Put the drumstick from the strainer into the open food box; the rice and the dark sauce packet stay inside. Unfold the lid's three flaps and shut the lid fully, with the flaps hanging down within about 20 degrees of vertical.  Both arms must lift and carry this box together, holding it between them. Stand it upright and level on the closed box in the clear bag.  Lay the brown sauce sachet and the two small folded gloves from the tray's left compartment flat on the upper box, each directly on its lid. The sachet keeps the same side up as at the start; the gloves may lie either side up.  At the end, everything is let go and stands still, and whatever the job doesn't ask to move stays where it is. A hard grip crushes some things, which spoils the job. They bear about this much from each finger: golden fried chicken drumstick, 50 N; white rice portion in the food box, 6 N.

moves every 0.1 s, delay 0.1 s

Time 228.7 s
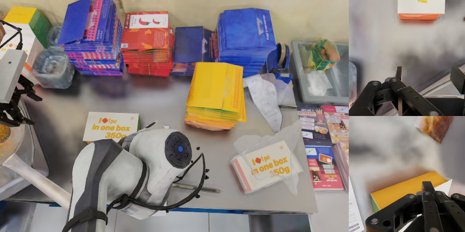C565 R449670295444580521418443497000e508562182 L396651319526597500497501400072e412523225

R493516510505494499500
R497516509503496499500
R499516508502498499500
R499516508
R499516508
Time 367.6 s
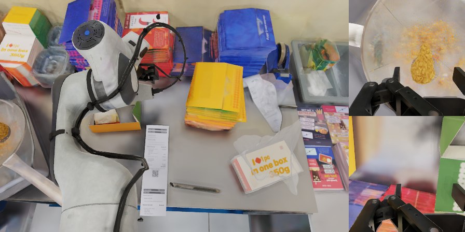C565 R471664354518594529402520496076e493591221 L351652310491594467404500528078e417529247

R509498496
R510498497
R510498497
R508498497
R505499497
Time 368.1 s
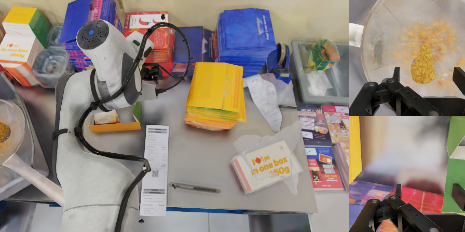C565 R474664354519594528402521497076e493590220 L351652310490594467404500528078e417529247

R502499496
R501499496
R500499496
R500499497
R500500498
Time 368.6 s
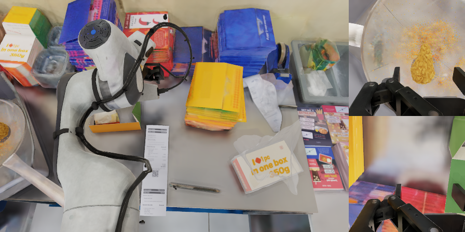C565 R475663353519594528402521497076e493590219 L351652310490594467404500528078e417529247

R500501498
R500502499
R500502499
hold
hold
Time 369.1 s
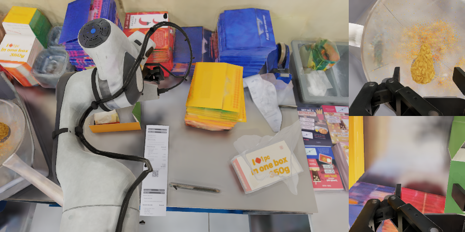C565 R475663353519594527402521497076e493589219 L351652310490594467404500528078e417529247

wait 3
R503500502
R507499502
R506499502
R505499502
R501484498
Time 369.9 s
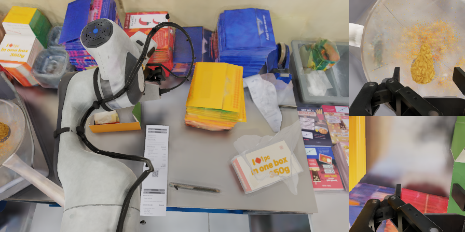C565 R476664352520594527402521497076e493589219 L351652310490594467404500528078e417529247

R498470494
R498468493
R503470491500501502500
R510477492499502502500
R517484492497509504500
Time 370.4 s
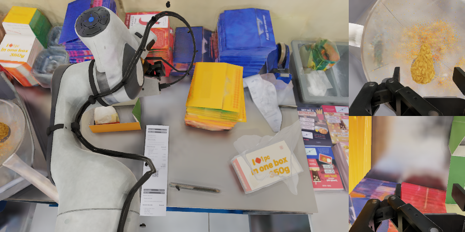C565 R477655351519595526402520497076e494585218 L351652310490594467404500528078e417529247

R519487492496516506500
R519488492495521508500
R517488492494524510500
R515490493494525511500
R514491493494526512500
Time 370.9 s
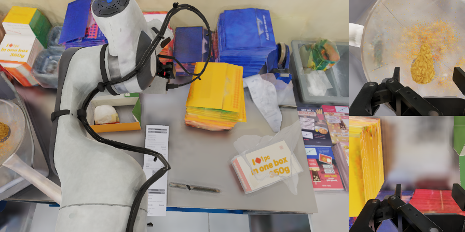C565 R483652348517597518402515512076e495580218 L351652310490594467404500528078e417529247

R510493494494526513500
R507494494494526513500
R504495495494526514500
R502495496495527514500
R502495496495527514500
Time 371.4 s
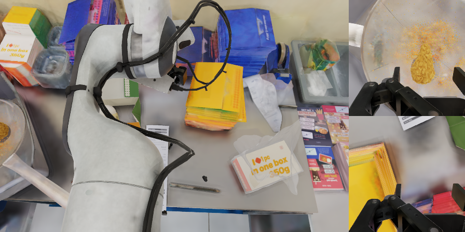C565 R491649344508600504410505544076e498573222 L351652310490594467404500528078e417529247

R502495497495527514500
R501495497495527514500
R501494497495527514500
R502494497494527514500 L498515503500503500500
R502493497494526514500 L495529505500507500500
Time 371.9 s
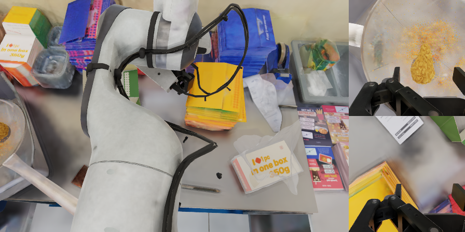C565 R495649341496600496428500569076e500569224 L351652310490594467404500528078e417529247

R499494500497519512500 L496529504500507500500
R498493501497520512500 L495537505499508499500
R498493500496522512500 L494541507499509498500
R500492499495525513500 L493544507499508497500
R502492500495525513500 L493544506499506497500
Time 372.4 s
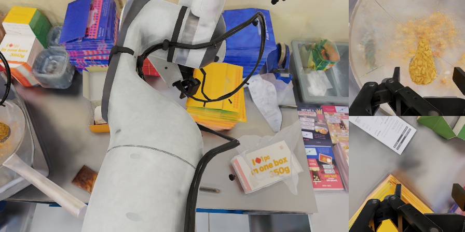C565 R498648338483598492448498585076e502565225 L350661311486594469407498537078e419531252

R500492502497520511500 L495535504499503498500
R499492502497519510500 L496530504500502498500
R497492503498518510500 L498526504500501497500
R497492503498517509500 L499524504501501496500
R496492504499514508500 L499520503501500496500
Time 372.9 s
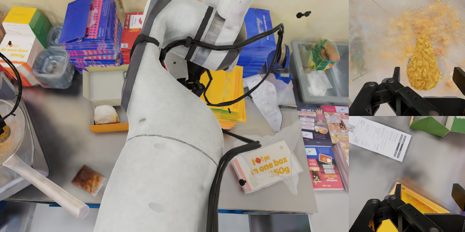C565 R501647336472596491468500595076e504562225 L349671312484593468408498540078e420536260

R495492504499513508500 L498519503501500496500
R494492504500513508500 L499518503500500497500
R495491504500513507500 L499519503500501497500
R496491503500513507500 L499519503500501497500
R495491503500513507500 L499520503500500497500
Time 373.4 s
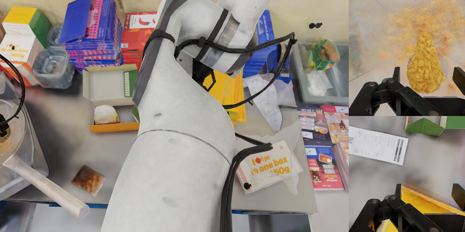C565 R503647336466594492480502598076e505560225 L349675312484593468408498540078e420538262

R494491503500511507500 L499518503500500496500
R493491504501508506500 L499515503501500496500
R492491505502506505500 L498512503501500496500
R491491506502505504500 L498510504501500497500
R490492507502504503500 L499509504500500497500
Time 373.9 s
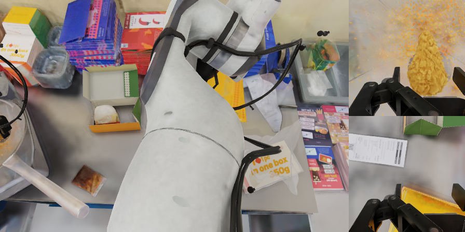C565 R504647335462592492487503599076e506559225 L349678312484593468408498540078e420539264

R490492507502504503500 L499509504500500497500
R493493506502503502500 L498508503
R496496505 L497506502
R499499503 L498503502
R501502502
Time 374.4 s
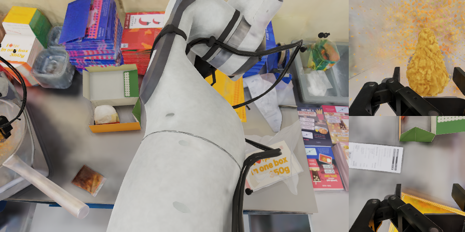C565 R501644336459591495490501600076e506559224 L348680312486594468408500540078e419540266

R502503501
R502503501 L502498500
R503503501 L502498498
R503503501 L502498498
R502503501 L502498498
R502503501 L502498498
R502502501 L502498498
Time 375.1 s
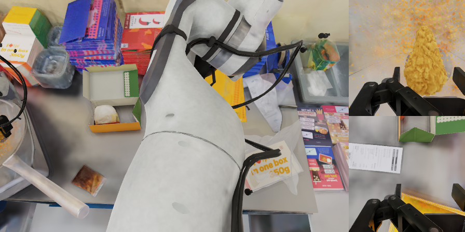C565 R501644336459591495491501600076e506559224 L348680313486594468408500540078e419541267

R501501501 L502498498
L501498499
L501498499
L501498499
L501498499
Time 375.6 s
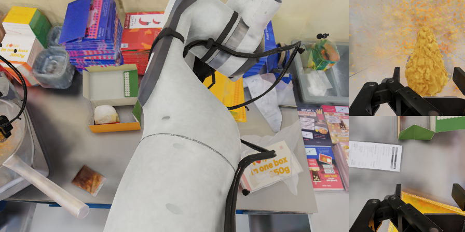C565 R502645337460592496491501600076e505560224 L348680313486594468408500540078e419541267

L501498499
L501498499
hold
hold
hold
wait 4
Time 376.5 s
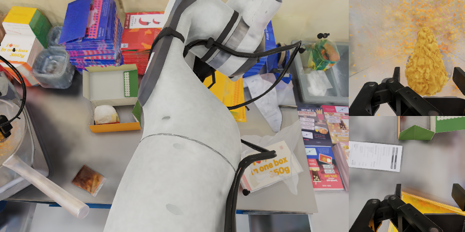C565 R502645336460592496491501600076e505560224 L348680313487594468408501540078e419541266

hold
hold
hold
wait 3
R493503503503493499495
R485505505507486498495
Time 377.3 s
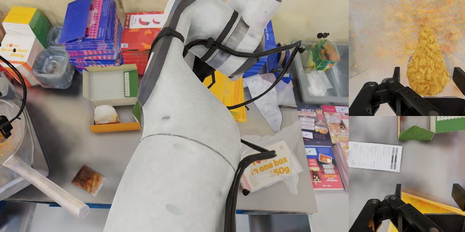C565 R502645337460592496490500600076e505560224 L349680313487594468408501540078e419541266

R479508507510480496495
R476512508511477494500
R477514510513476493500
R479516512514476492500
R480516513514476492500
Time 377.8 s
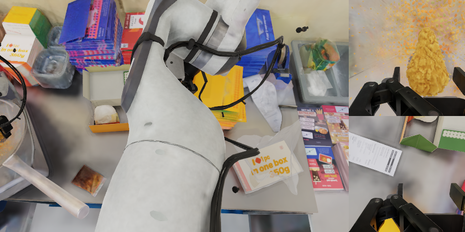C565 R493646338463593496465491593071e504562223 L349680313487594468408501540078e419541266

R481515513514476492500
R480514513514476492500
R480513514514476492500
R479513514514475492500
R479513514514475492500
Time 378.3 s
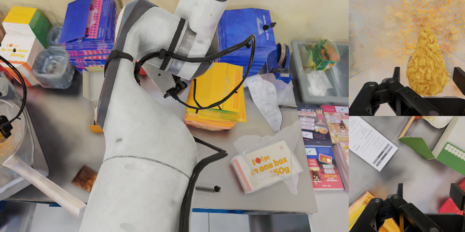C565 R484650341470595499438481576071e501566222 L349680313487594468408500540078e419541266

R479513514515475492495
R479512515515476493495
R479511515515476493495
R478510515515476493500
R477510515515476494500
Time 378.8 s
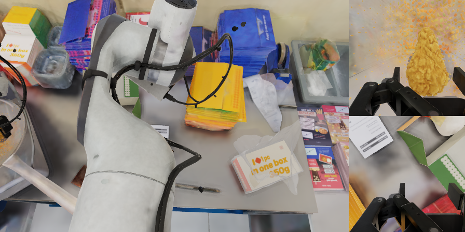C565 R476654343476597505416477549066e499571222 L349680313487594468408500540078e419541266

R476510515515476494500
R475510515515476494500
R475509516515476494500
R476510516515476494500
R477511515515475495500
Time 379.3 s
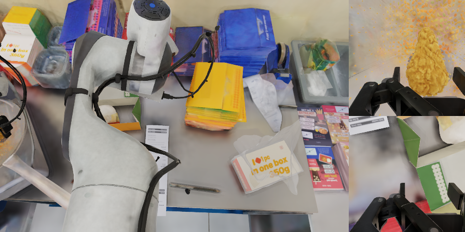C565 R467657346480597513404478517066e497576221 L349680313486594468408500540078e419541266

R480513514514478495500
R483515513513480496500
R487516512510487497500
R490516511507493498500
R493513510505497499500
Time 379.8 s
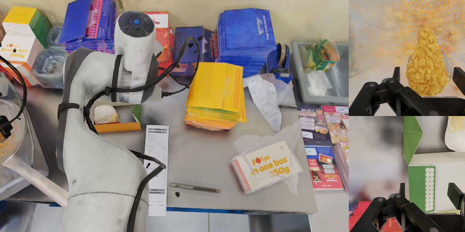C565 R461663349481596519402482490066e495581220 L348680313486594468408500540078e419541266

R494510511504498500500
R496508511504499500500
R496507511504499501500
R497507511503499501500
R497507511503500501500
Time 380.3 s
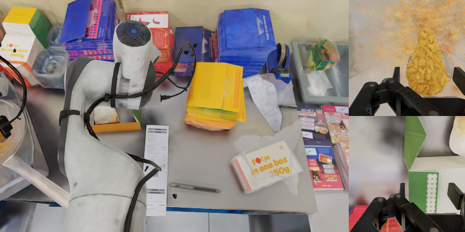C565 R460668349482596519402484488066e494584220 L348680313486594468408500540078e419541266

R497506511503500501500
R496503511504500501500
R496500511504499501500
R496499510504499501500
R496498510503499501500
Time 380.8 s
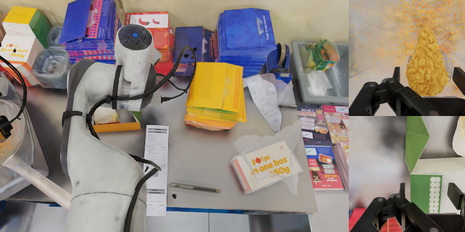C565 R460671349482596519402484489066e494585221 L348680313486594468408500540078e419541266

R496498510503500501500
R497498508
R498499506
R499500503
hold
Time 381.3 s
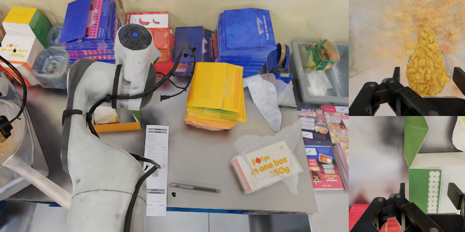C565 R459670351481596522402483488066e494586222 L348680313486594468408500540078e419541266

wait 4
R500503499
R499506499
R499506499
R500508500
R500508500
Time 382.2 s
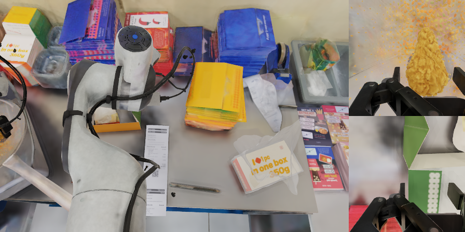C565 R459671351481596522402483488066e494586222 L348680313486594468408500540078e419541266

R500508500
R500507500
R500506501
R499505501
R499504501
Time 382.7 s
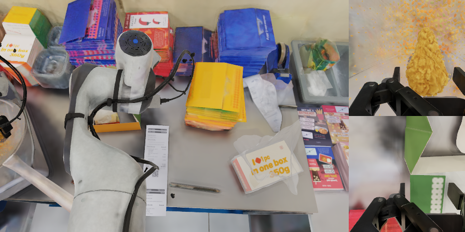C565 R459674351481596522402483488066e494587222 L348680313486594468408500540078e419541266

R499502501
R499502500
R499502500
R499502500
R499502500
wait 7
R500501499500499499471
R500501499500499499471
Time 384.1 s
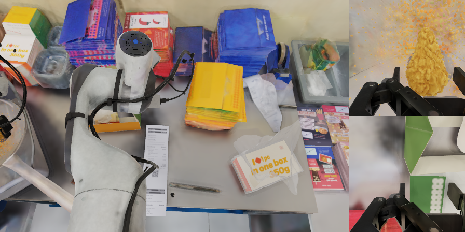C565 R459674351481596522402483488064e494588222 L348680313486594468408500540078e419541266

R501502499500500499474
R505505497499500499487
R504505497499500498491
R504505497499500498491
R504505497499500498491
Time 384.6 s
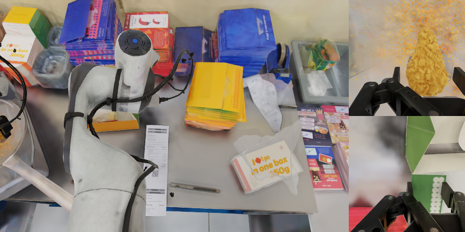C565 R458674352480595523402482487046e494588223 L348680313486594468408500540078e419541266

R504505497
R504505497
R504505497
R504505497
R504504497
R505503496
R504502495498499501490
R504501494498499503490
R504499490498498506490
R505497486497497510490
R505495482496496513490
R506494477495496516490
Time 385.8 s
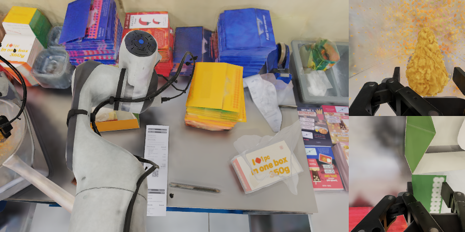C565 R458673353475594523404478485046e494587223 L348680313486594468408500540078e419541266

R506493473494495518490
R506493471493495520490
R506493470493495520490
R506493469492495519490
R506495470492496514490
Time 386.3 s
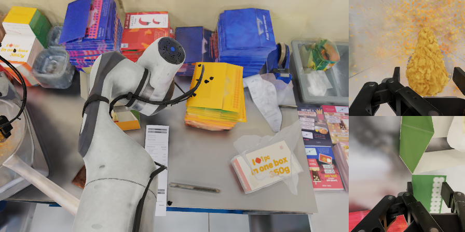C565 R458672351456587523411460479046e495582223 L348680313486594468408500540078e419541266

R505496472492497510490
R504497474492498506490
R503497476493498504490
R502498477494498504520
R502498477494498504520
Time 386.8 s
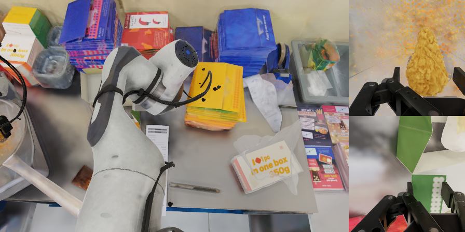C565 R458671350449583520415453478046e497578224 L348680313486594468408500540078e419541266

R502498479494499503520
R502494484496500503509
R500489491
R499487495
R499490497
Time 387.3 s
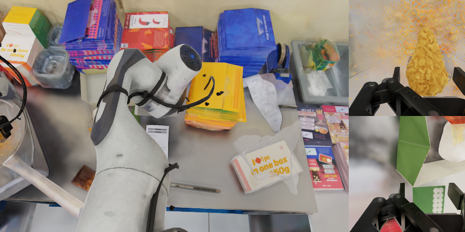C565 R459673345446583516416449480066e498576224 L348680313486594468408500540078e419541266

R501496499
R503501500
R503503502501499497500
R502504502501499497500
R501501504502502491500
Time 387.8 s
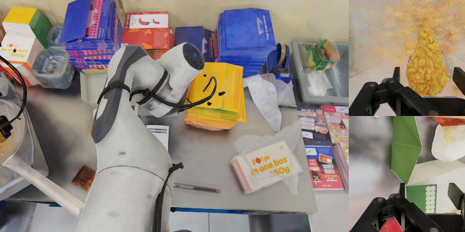C565 R458670343444582515417447480066e499572223 L348680313486594468408500540078e419541266

R500498507503504484500
R498495509504507479500
R494493512506508477500
R494496515507508475505
R496500517507508474505
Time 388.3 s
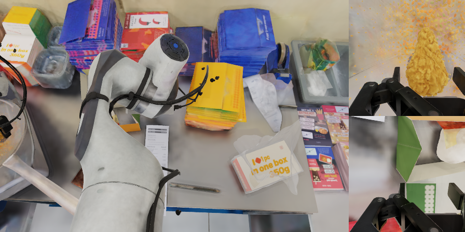C565 R460667342461590516409463482066e498573219 L348680313486594468408500540078e419541266

R497503520508509473506
R498505521508509473500
R498508519508508473500
R498510517507508473500
R499513516507508473500
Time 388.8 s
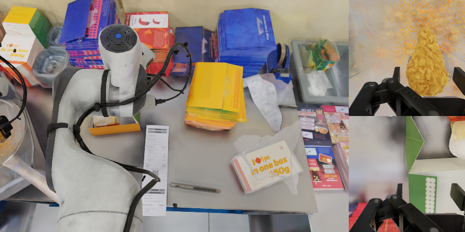C565 R459665344491597522401493489073e495581216 L349680313486594468408500540078e419541266

R499516516507508473500
R499516516505506480500
R499515516504504487500
R501512516503503492500
R502509514502502495500
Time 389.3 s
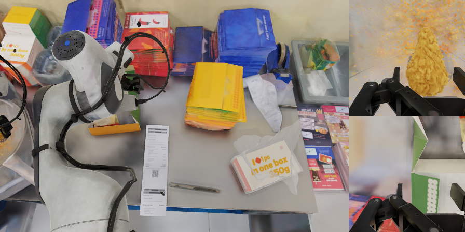C565 R459667345515596525402517495073e493591217 L349680313486594468408500540078e419541266

R501506511502502496500
R500506509502502497500
R499506508502502497500
R500506506502501498500
R500505504
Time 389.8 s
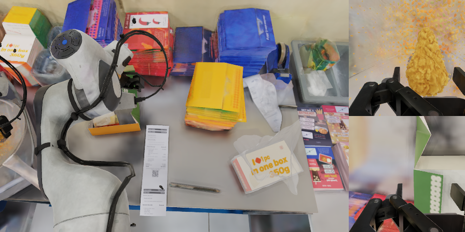C565 R459668348518595526402519497073e492594220 L349680313486594468408500540078e419541266

R500502502
hold
R498497499
R498497498
R498498498
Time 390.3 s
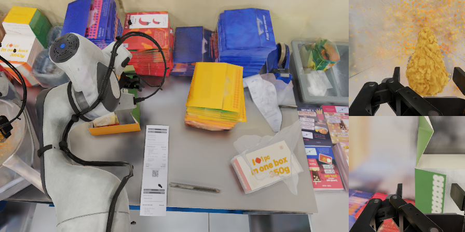C565 R460669349520594528402522497073e492597220 L348680313486594468408500540078e419541266

R498500497
R498500497
R498500497
R498500497
R498500497
R498500497
R499500497
R500500497
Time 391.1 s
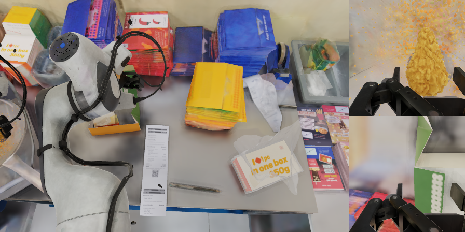C565 R459669349520594528402521497073e492596220 L348680313486594468408500540078e419541266

R500500497
R501501498
R502501499
R502501499
hold
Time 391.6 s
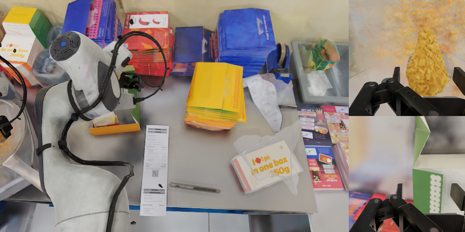C565 R459669348519595527402520498073e492596220 L348680313486594468408500540078e419541266

hold
hold
hold
hold
hold
R500499502
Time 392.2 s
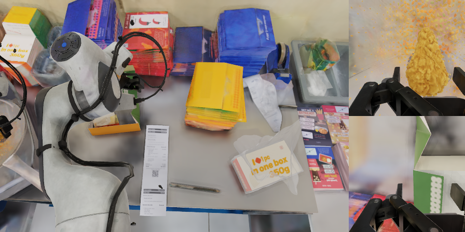C565 R459669348519595527402520497073e492596220 L348680313486594468408500540078e419541266

R500499502
R500500505
R500501507500498499500
R500502510
R500503513500497499500
R499503515e502496516
R498504516500497500500e503495518
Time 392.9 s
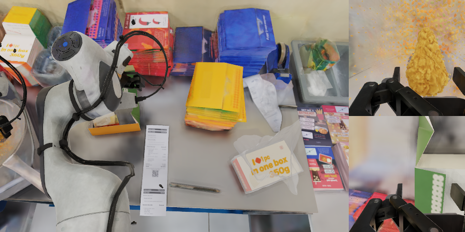C565 R460669349518594527402520495073e492595220 L348680313486594468408500540078e419541266

R497504513
R496501510
R500499508
R503498507
R507499507
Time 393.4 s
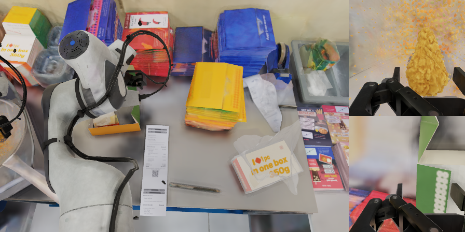C565 R460670352516595528402519494073e493595222 L348680313486594468408500540078e419541266

R511499507
R512497506
R511495504
R510492502
R509491501
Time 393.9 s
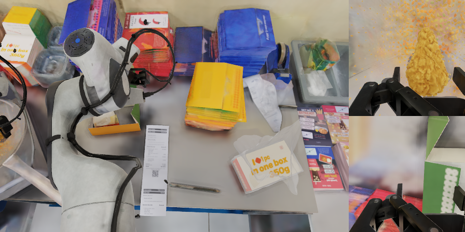C565 R463670353517595528402519493073e493594222 L348680313486594468408500540078e419541266

R512489501
R514488500e502486498
R516488500
R518487499500501497500
R517490498500500497500
